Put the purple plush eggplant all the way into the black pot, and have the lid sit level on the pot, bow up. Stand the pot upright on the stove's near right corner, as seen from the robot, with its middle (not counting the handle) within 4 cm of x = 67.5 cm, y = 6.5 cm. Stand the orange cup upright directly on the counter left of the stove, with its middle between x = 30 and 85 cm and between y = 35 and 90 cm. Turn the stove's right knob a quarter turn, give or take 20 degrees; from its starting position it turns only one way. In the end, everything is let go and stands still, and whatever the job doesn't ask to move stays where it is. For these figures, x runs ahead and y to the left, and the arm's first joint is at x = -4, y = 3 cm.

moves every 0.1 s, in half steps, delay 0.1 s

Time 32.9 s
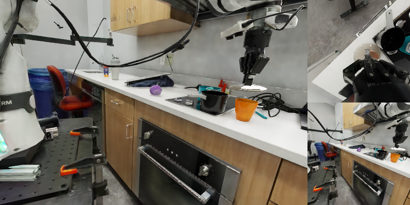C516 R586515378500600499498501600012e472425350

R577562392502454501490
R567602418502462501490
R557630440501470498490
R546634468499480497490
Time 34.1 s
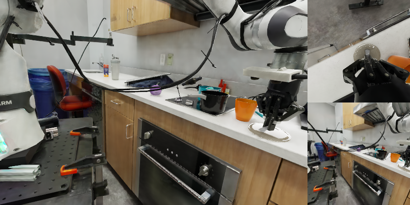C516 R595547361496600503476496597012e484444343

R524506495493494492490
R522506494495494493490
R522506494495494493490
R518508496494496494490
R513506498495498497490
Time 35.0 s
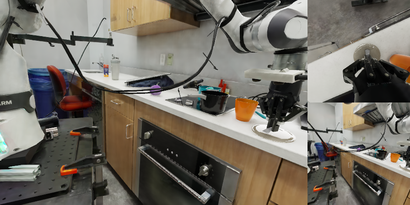C516 R598547360500600500473500596012e484445344

R497504498
R497504498
R497504498
R497500498502500501540
R497498498502500501540
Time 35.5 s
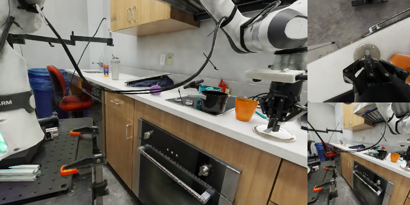C516 R598547360500600500473500596013e485446344

R495466502500500500540
R496432507501500498540
R490394538502500492540
R478366568505500487540
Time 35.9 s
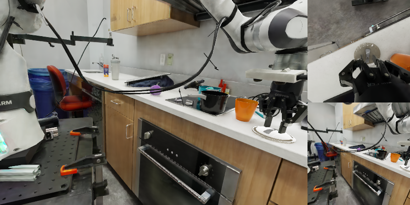C516 R600544360502600500473501596052e483443345

R459372608507500479536
R442388635510502474526
R431422633509504475516
R424446622510504478506
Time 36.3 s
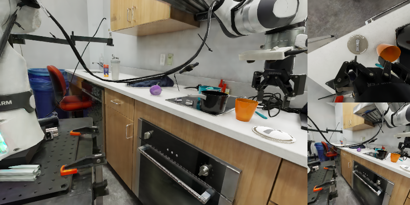C516 R600529378515599503472501596089e478434348

R428464590508504482500
R437470566506504485500
R447476532503504490500
R457476510502504497500
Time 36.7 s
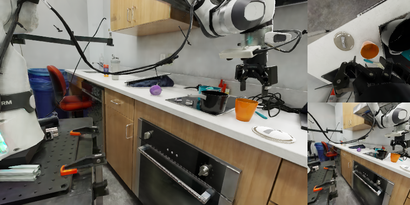C516 R595526392524597507472500596088e473426352

R465478496
R472478493
R474480492
R474480492
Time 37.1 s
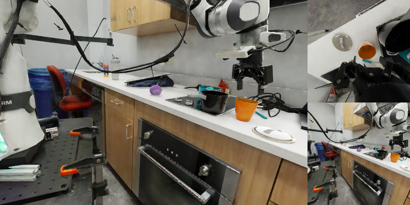C516 R594526392524597507473500596088e471424352

R473482494
R475490495
R479500500
R487506502
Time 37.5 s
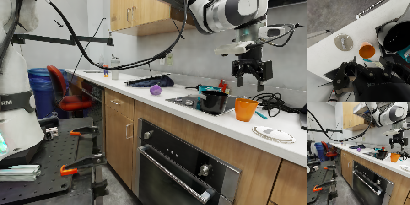C516 R592522391525597507474500597088e469421351

R495510504
R502508504
R505504503
R508500502
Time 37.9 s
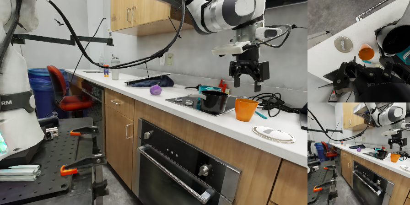C516 R590523391524597507474500597088e468420351

R508500502
R508500502
R508502502
R508502502
R508502502
R508502502
R508502502
R506504501
R503504502
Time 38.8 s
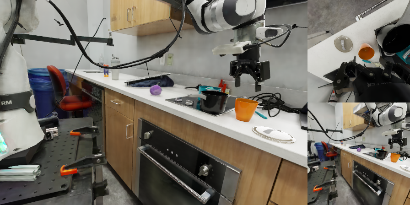C516 R591523391524597507474499597088e469421351

hold
hold
hold
hold
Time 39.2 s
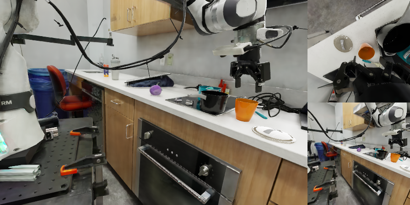C516 R591524391524597507474499597088e470422351

hold
R503524502
R510550503
R515574506
R522588510
R525580509
R525568509
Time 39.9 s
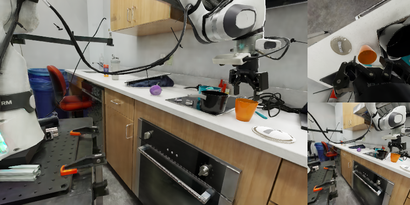C516 R592535392523597508473499596088e473426352

R522540506
R517516503498502495500
R513502501498502495500
R510496499
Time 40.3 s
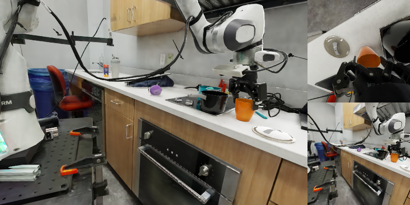C516 R594540393523597508473498596088e476431352

R506496497
R505498496
R502500497
hold
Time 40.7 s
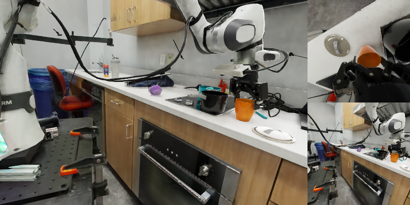C516 R595540393524597507473499596088e476431353

hold
hold
hold
hold
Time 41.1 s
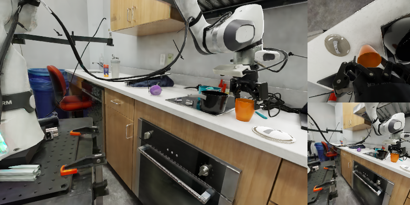C516 R595540393525597507474500596088e476431353

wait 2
R496500500500500500460
R496500500500500500460
R496500500499500502460
R496500500499500502460
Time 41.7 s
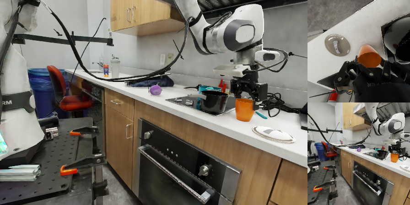C516 R595540393525597507474500597078e476431353

R496500500499500502460
R496500500499500502460
R496500500
R496500500
R496500500
R496500500
R496474500
R496450500
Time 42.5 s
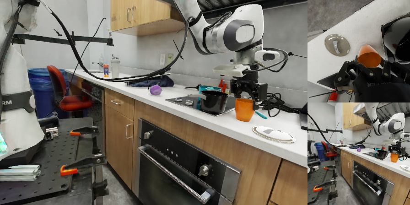C516 R595540393525597507474500596078e475430353

R494404506
R491364511
R479344537502496501490
R468338560502492501490
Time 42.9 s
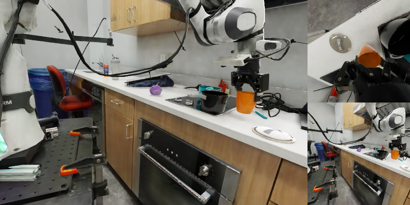C516 R594526394525597505473502596078e472425354

R450372596503488502490
R437408623503486502490
R429456641505484503490
R423490647505482503490
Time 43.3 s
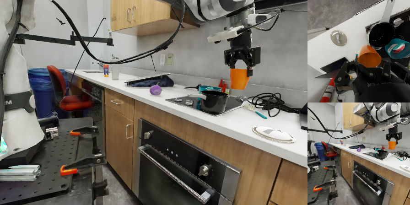C516 R587509410525597507467502594078e465418357

R423508645503482502490
R425512641503482502490
R430508640503482499490
R434504642504480498490
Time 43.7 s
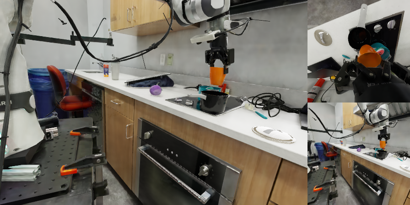C516 R573511432522597509458500591078e462417364

R437504644504480498490
R441508646504480498490
R444512648504482498490
R448514652504482498490
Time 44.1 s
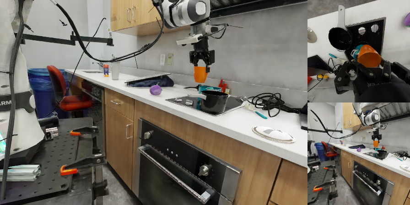C516 R560512453521597511449501586078e459418371

R452514657504482498490
R455512661504480498490
R458520660503482499490
R459528658504482500490
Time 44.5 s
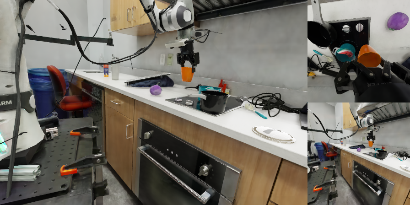C516 R548514475521597514441501581078e458422379

R467556644504484500490
R473582632504486500490
R490604598503490502490
R505612572504494500490
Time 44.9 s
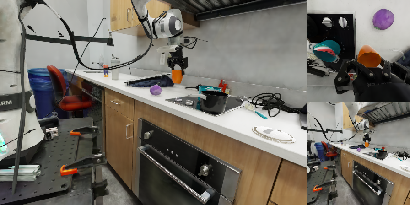C516 R538524493519597515434501575078e459430388

R523598548
R532578532506500497490
R534552526506500497490
R531532522506500497490
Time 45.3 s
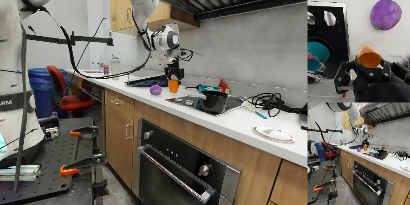C516 R537538496517597514433501574078e461439393

R528514523506500497490
R527504522507500495490
R523502520505500496490
R524502518505500496490
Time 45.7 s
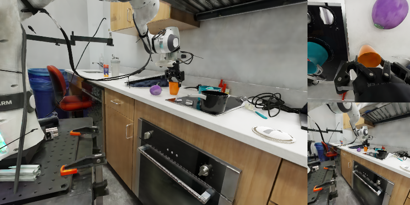C516 R538540496517597515433501574078e462441393

R522502517505500496490
R522502517506500497490
R521504516506500497490
R516504512
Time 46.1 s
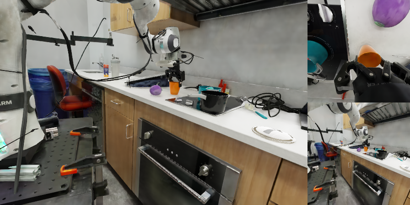C516 R540540498519597516433500575078e462442394

R509502508
R503502502
hold
hold
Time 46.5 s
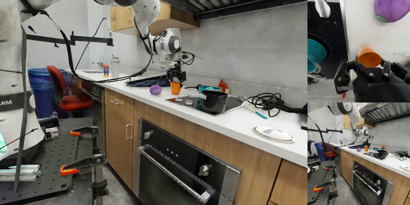C516 R541540499519597518434500575078e463443394

R497500498
R497500498
R497500498
R497500498
R497500498
R497500498
R497500498
R497500498
R497502498
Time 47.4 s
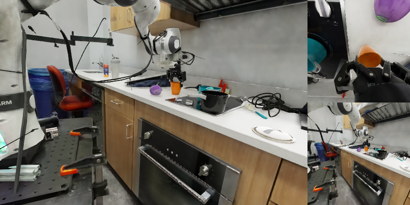C516 R541540499519597518433500574078e463443394

R497502498
R497502498
R497502498
R497500498
R497500498499500502514
R497498498499500502511
R497498498499500502511
R497496498499500502505
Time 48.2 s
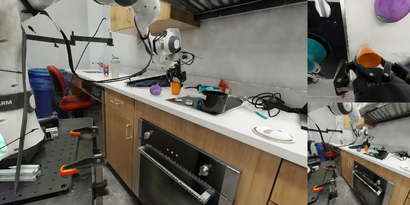C516 R541541499519597517433500574089e463443394

R498460499
R498424499500498500500
R474414485495470504500
R451414470491446508500
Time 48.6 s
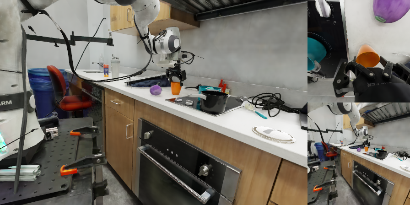C516 R540536500519596518430500572088e462441393

R427436454484426512500
R416456445483418513500
R409472442481414512500
R407478441481412510500
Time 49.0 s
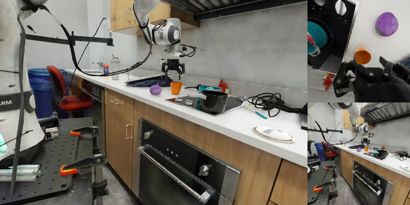C516 R531529496508598517408501539088e462434388

R407482441480412507500
R409480442479410504500
R413480439479410500500
R418478438480410498500
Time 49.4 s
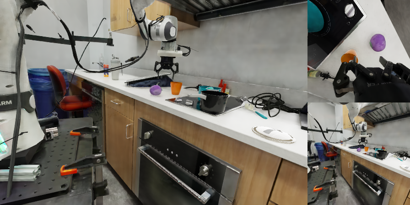C516 R517529490499600510400499493088e461429384

R429478439482418495500
R439478442483426493500
R462480453488452493500
R484480463491474495500
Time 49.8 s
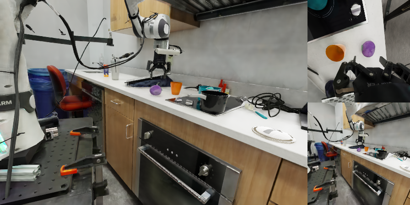C516 R506529485498600502411499455088e459424381

R500480472493490496500
R508480477495496497500
R510482483
R509482484
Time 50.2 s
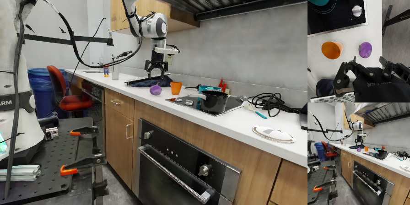C516 R506528483499600500413499451088e458422380

R507482488
R504486493
R500492496
hold
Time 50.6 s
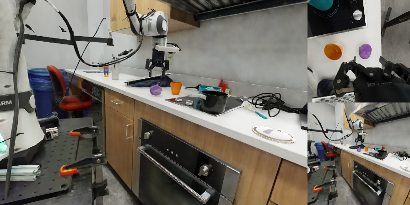C516 R507526482500600499413499451088e457421380

hold
R499504502
R501504503
R501502503
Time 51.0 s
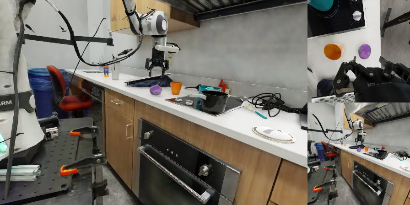C516 R506526481500600499413499451088e457422380

R502502504
R502502504
R500502504
R500502504
R500502504
R500502504
R500502504
R500502504
R500502504
R500502504
R500502504
R502524505
R502546504
R502570504
R502584504
R505588503
R505586503
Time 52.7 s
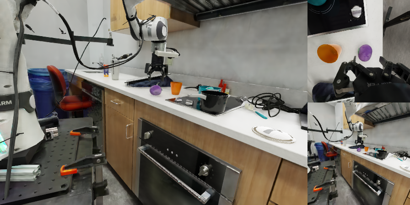C516 R506536481498600499413498450088e460425381

R505572503
R504558505
R505536503
R507518504
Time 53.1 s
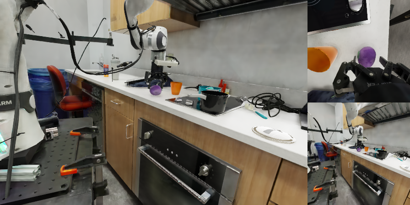C516 R505546481498600499413498450088e462429383

R508506502
R508502502
R508500502
R508500502
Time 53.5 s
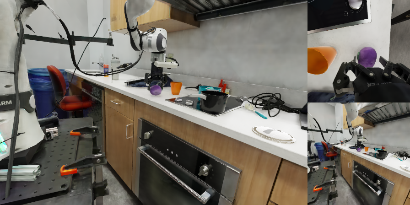C516 R505547482498600499413498451088e462430383

R506500501
R506498501
R504496500
R504494500
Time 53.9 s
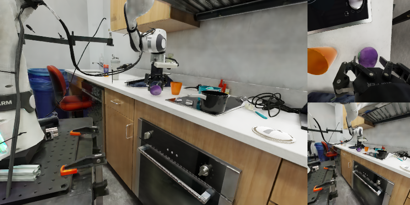C516 R506547482499600499413499451088e462430384

R503496499
R501496498
R499498497
R499498497
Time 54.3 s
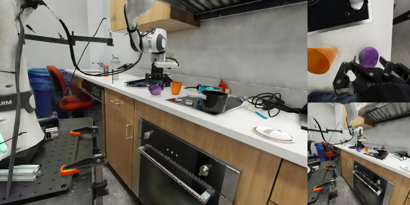C516 R507547482500600500413500451088e462430384

hold
R498500496
R498500496
R498500496
R498500496
R498500496
R498500496
R498500496
R498500496
R498500496
R498500496
R498500496500500500460
R498500496500500500460
R499500497500500500460
R500498500502500501460
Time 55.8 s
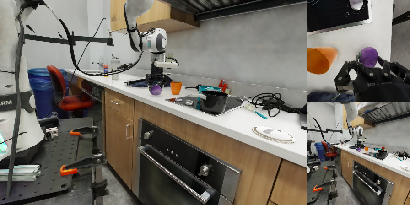C516 R506547482500600499413499451064e462430384

R500500500502500501460
R500500500502500501460
R500500500502500501460
R502500501502502501460
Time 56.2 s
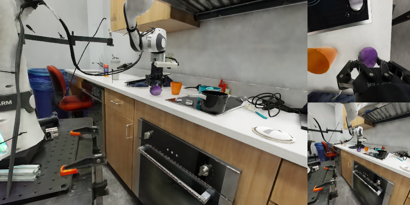C516 R506547482500600499413500451060e461429384

hold
hold
hold
hold
R499478502
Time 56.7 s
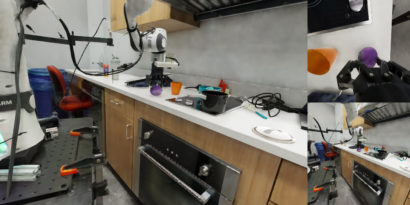C516 R507547481500600499413500451060e461428383

R501454498
R528434470502518501490
R551424442499530502490
R577428408498544503490
R591438388496552502490
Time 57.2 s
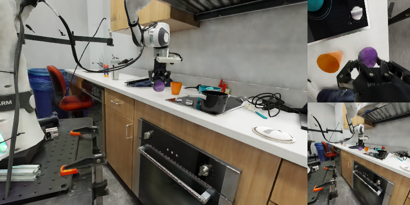C516 R514537477500600501407501462060e461425379

R598448381496556502490
R595456381496558502490
R590458386498560503490
R588458389498560503490
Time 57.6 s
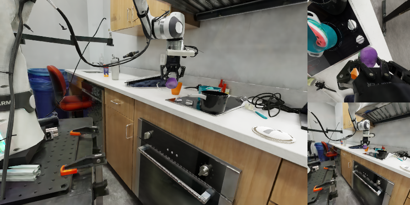C516 R531530459501600501400501491060e461420371

R590458390498560503490
R591458393498558503490
R594456395498558503490
R597456398498558503490
